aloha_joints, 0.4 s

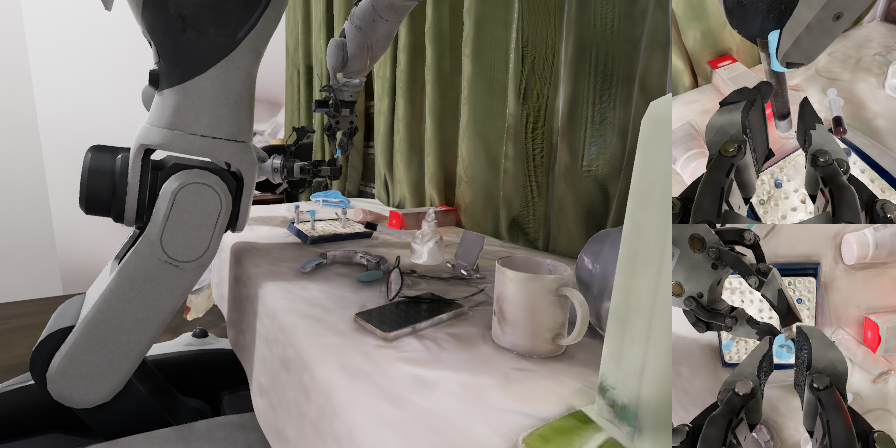R joints 7 -82 -23 -96 -3 3 48, 308 117 216, 2 37 -93, 100 -4 0, 15. L joints 108 -60 -62 -93 79 -6 36, 306 119 167, 80 -60 0, -60 -80 1, 15. Camera -143 -942 259, 38 90 -21, 92 -39 0
[1.880, -1.047, -1.087, -1.619, 1.385, -0.102, 0.633, 0.13, 0.129, -1.438, -0.400, -1.683, -0.058, 0.053, 0.835, 0.12]

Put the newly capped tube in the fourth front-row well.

[1.928, -0.897, -1.143, -1.612, 1.344, -0.231, 0.722, 0.31, 0.125, -1.383, -0.425, -1.772, -0.088, 0.088, 0.811, 0.00]
